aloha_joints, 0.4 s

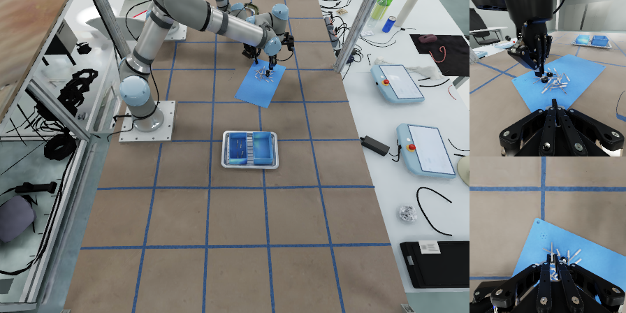R joints 108 -52 81 -121 -90 18, 629 -25 40, 0 0 -100, 1 -100 0, 13. L joints -90 -131 -125 19 41 50, 554 42 16, 36 -75 -56, -90 -43 0, 0. Camera 419 -1112 993, 0 48 -88, 100 -1 0
[-1.570, -2.286, -2.185, 0.324, 0.718, 0.868, 0.00, 1.892, -0.905, 1.420, -2.104, -1.575, 0.306, 0.15]

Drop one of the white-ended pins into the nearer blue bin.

[-1.570, -2.286, -2.185, 0.324, 0.718, 0.868, 0.00, 1.890, -0.891, 1.431, -2.125, -1.575, 0.304, 0.15]
